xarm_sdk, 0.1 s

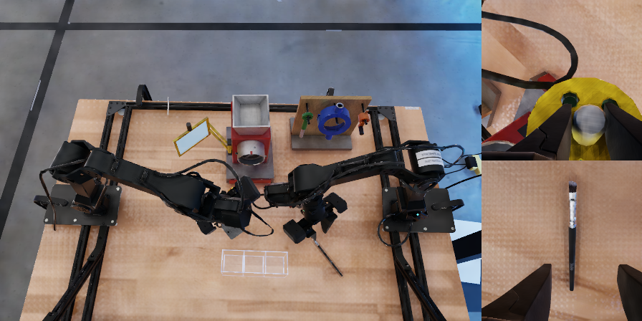R -81 -197 64, -41 -28 -87, 57 -82 0, 32. L -29 30 156, 32 -43 -84, -42 73 -54, 17. Camera -308 19 1022, 43 1 -91, 2 -100 0
right.set_servo_cartesian([-80.8, -197.1, 64.2, 179.8, 29.7, 34.6])
right.set_gripper_position(345)
left.set_servo_cartesian([-28.7, 30.3, 156.1, -147.5, 3.2, -148.4])
left.set_gripper_position(176)

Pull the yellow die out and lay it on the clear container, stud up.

right.set_servo_cartesian([-80.8, -197.0, 64.2, 179.8, 29.7, 34.6])
right.set_gripper_position(359)
left.set_servo_cartesian([-79.2, 42.7, 160.4, -157.5, -14.6, -145.7])
left.set_gripper_position(0)
